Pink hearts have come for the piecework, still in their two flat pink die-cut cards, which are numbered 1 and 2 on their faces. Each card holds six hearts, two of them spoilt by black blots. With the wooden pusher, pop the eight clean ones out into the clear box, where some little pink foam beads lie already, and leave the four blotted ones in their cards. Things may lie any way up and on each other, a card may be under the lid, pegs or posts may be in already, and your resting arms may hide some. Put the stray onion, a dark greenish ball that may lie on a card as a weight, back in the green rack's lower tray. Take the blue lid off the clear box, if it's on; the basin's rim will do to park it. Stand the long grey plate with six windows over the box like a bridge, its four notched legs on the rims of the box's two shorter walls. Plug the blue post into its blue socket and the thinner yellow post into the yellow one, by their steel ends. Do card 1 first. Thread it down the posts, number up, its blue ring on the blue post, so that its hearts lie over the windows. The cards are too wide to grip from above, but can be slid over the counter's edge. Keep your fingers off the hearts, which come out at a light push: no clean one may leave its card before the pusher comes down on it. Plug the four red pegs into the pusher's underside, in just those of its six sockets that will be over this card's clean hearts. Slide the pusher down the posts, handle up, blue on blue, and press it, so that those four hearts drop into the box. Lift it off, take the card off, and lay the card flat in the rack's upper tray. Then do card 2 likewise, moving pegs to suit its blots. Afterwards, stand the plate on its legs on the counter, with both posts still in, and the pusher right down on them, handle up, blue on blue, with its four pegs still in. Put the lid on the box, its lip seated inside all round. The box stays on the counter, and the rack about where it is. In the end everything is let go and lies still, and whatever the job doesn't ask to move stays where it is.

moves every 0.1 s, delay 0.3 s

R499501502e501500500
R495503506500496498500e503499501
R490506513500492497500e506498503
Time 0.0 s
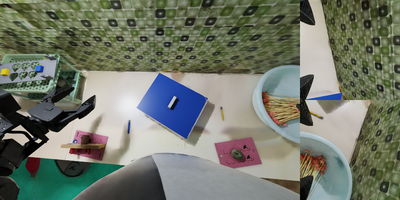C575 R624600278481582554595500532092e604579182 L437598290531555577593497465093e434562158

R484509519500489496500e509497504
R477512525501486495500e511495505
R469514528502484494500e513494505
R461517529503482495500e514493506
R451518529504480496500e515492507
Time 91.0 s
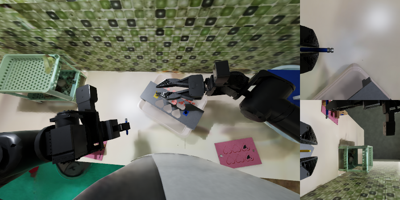C575 R501608291403524505505500600022e620573225 L475621255529595509590470531009e389553200

L518491508497493490492e514513493
L504498502
hold
hold
hold
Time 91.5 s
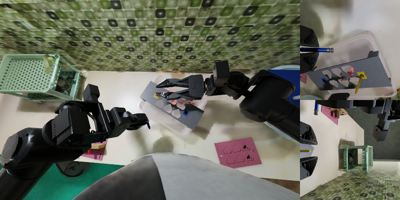C575 R501608291403524505505500600022e620573225 L493614260555583509567449554009e401567191

L507500499497497496492e504504498
L523500501489489487492e515511491
L541499505479479475492e530521484
L555497511471471467492e544527479
L561497517466468464492e554528479
L563497518465469465492e559525482
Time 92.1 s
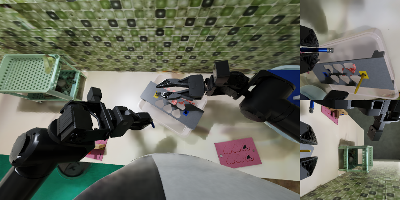C575 R501608291403524505505500600022e620573225 L502613261570571507547448571009e409571188

L558499516466474469492e557520486
L549499511472482476492e548514491
L532500507483490486492e531508496
L514499502493496494492e513503499
L503500500
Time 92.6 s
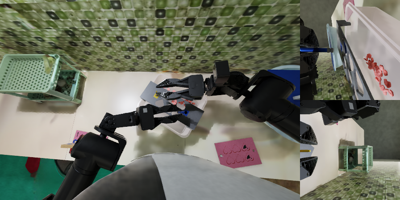C575 R501608291403524505505500600022e620573225 L530612270594530519482493598009e431581180

hold
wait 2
L500503500
L500505500
L500506500
L500505501
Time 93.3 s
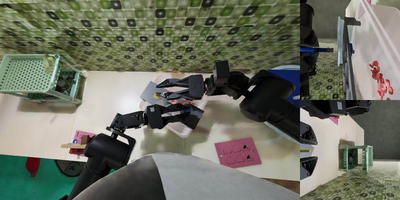C575 R501608291403524505505500600022e620573225 L534612270594526521478500598009e437583179

L500503501
L500502501
L500503501
L500505501
L500505501
